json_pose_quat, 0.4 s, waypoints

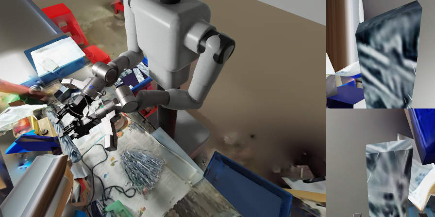R 509 -29 299, 92 25 -30, -31 0 -95, 63. L 524 28 296, 92 -24 -30, 31 0 95, 38. Camera 468 500 892, -40 -45 -80, -75 66 0
{"right": {"position": [0.509, -0.029, 0.299], "rotation": [0.483, -0.619, 0.516, -0.342], "gripper": 0.063}, "left": {"position": [0.524, 0.028, 0.296], "rotation": [0.482, 0.617, 0.519, 0.343], "gripper": 0.038}}

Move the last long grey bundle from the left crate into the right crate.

{"right": {"position": [0.528, -0.019, 0.295], "rotation": [0.485, -0.618, 0.514, -0.345], "gripper": 0.022}, "left": {"position": [0.524, 0.028, 0.295], "rotation": [0.482, 0.617, 0.520, 0.342], "gripper": 0.000}}
